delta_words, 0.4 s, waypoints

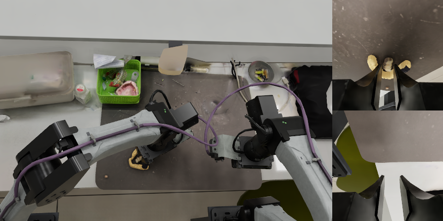R 325 765 171, 0 100 -1, 2 1 100, 25. L 17 830 191, 0 100 0, 50 0 -87, 19. Camera 853, 9 92 37, 100 -10 0

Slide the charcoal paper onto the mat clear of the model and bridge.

R left 13 up 1 away 1 cw 12 open 1 L left 16 up 44 away 1 tipaway 0 close 1
